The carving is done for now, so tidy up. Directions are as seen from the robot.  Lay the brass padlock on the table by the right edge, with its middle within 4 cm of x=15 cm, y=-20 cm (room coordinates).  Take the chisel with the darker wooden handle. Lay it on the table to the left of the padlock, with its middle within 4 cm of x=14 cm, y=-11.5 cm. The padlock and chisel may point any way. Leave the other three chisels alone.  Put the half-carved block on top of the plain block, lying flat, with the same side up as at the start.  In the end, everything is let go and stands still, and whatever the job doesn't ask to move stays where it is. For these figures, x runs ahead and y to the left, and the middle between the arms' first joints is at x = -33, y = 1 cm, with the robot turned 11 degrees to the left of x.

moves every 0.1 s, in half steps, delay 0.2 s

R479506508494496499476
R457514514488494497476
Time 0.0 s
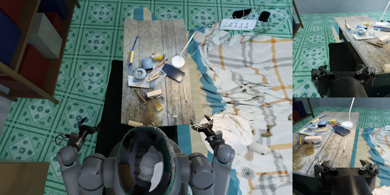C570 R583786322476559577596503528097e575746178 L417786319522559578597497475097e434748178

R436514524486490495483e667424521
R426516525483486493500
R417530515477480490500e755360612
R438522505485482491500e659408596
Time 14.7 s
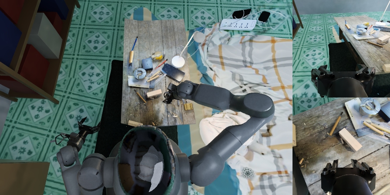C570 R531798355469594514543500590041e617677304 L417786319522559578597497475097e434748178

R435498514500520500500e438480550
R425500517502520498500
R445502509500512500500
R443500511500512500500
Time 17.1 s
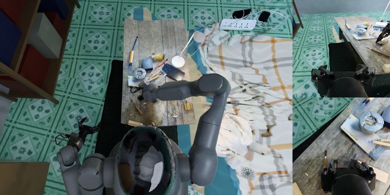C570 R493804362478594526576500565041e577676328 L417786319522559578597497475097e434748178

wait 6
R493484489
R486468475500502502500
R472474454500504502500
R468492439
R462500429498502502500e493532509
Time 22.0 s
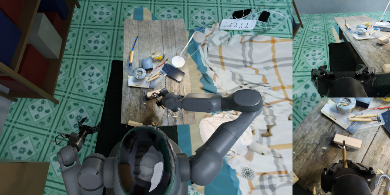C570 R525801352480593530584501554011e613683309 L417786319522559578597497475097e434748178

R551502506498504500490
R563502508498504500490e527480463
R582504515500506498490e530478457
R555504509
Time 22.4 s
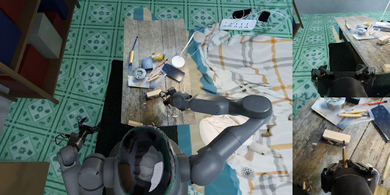C570 R536801353481594529585501553011e620682302 L417786319522559578597497475097e434748178

R534534501
R524558502500502500490
R524554498e489504515
R512536499e484494520
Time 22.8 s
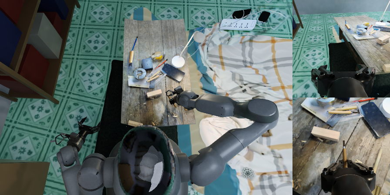C570 R546804355482594530586500551011e623681298 L417786319522559578597497475097e434748178

R504528502
R504520498500500500521
R502508498500500500521
R502502500500500500516
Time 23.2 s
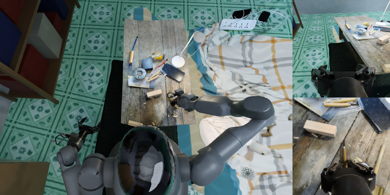C570 R548812355482594530587500550012e621682301 L417786319522559578597497475097e434748178

R502502500500500500505
hold
hold
hold
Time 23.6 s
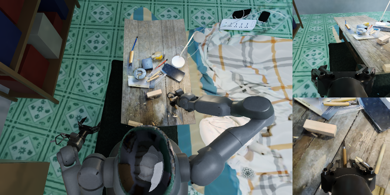C570 R548812355482594530587500550030e621682300 L417786319522559578597497475097e434748178

R502484500
R502468500
R500450500
R498440498e502458482
R496460500e497468492
R500490496
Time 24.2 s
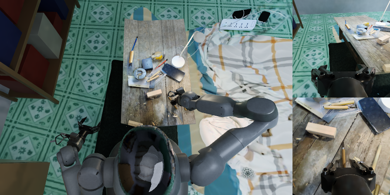C570 R548805355482594530587500550030e623679298 L417786319522559578597497475097e434748178

R501504492
hold
hold
hold
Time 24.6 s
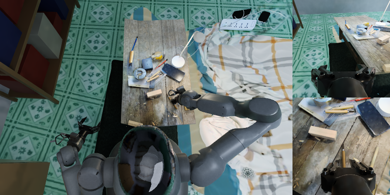C570 R548802355482594531587500550030e622675297 L417786319522559578597497475097e434748178

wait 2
R479500488500492500528
R458500474500484500528
R442500463500480500519
R436500459500478500505e465482535
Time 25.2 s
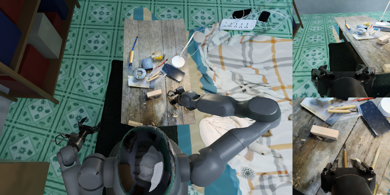C570 R546802353481594530585500553046e621675298 L417786319522559578597497475097e434748178

R434498460500478500500e459478538
R461500473500486498500
R461500473500486500500
R447500469502482500500
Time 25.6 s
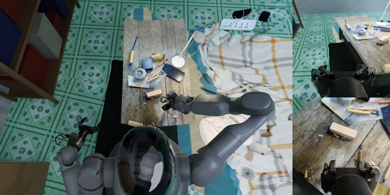C570 R534802345477594526577501564058e615672304 L417786319522559578597497475097e434748178

R434500460500478500500e455488536
R456498474500484502500e462482527
R458498474500484500500
R449502466502480500500
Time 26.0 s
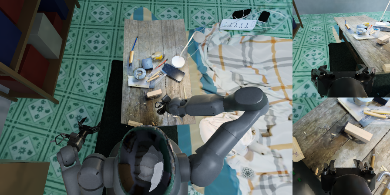C570 R524802339474594523568501573058e609671309 L417786319522559578597497475097e434748178

R434500458500478500500
R458498474500486500500
R456498474500484500500
R447500467500480500500
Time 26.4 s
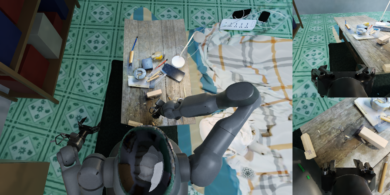C570 R515802333472594520559500581058e601670315 L417786319522559578597497475097e434748178

R434498458500478502500
R456498474502486502500e454490522
R456500474502484500500e450490523
R449502464500480498500
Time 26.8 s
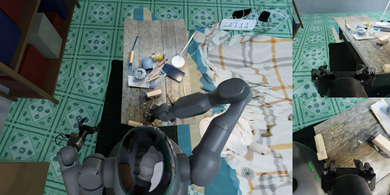C570 R505802326469594516549501587058e594670320 L417786319522559578597497475097e434748178

R440500461500478500500
R456498476500486502500
R462502481500488502500
R466504483500488500500
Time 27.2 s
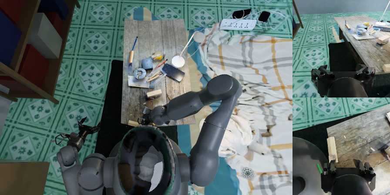C570 R496802319468594512537501593058e584669324 L417786319522559578597497475097e434748178

R468504483500490500500
R473502486502492500500
R477502488502494500500
R481502492500494502500
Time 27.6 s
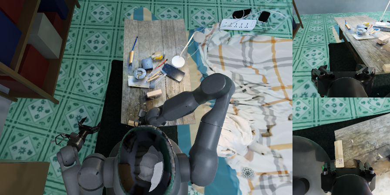C570 R490803316467594510530501595058e578671326 L417786319522559578597497475097e434748178

R486502495
R488502497500496500500
R486500495
R486500495500496500500
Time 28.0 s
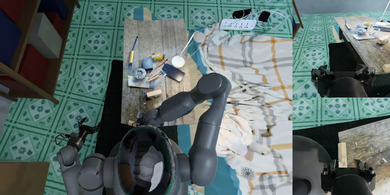C570 R487803314467594509527501596058e575671327 L417786319522559578597497475097e434748178

R488500495
R490500499
R494500501e504510502
R496500502e506510501
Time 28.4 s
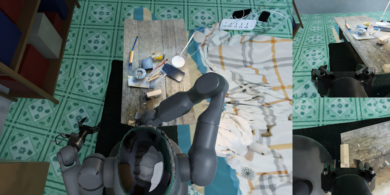C570 R485803312467594507524501597058e573672328 L417786319522559578597497475097e434748178

R496498504
R496498504
R496498504
R496498504
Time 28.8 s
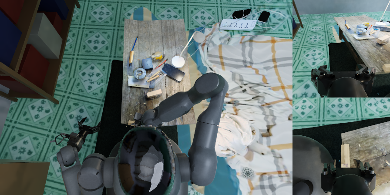C570 R484804312467594507524501597058e573673328 L417786319522559578597497475097e434748178

R498500504
R498500504
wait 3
R495512507502498502500
R491526511
R491536507500498502500
R490536505
R494526501500500500487e499534506
R494518501500500500487e504530504
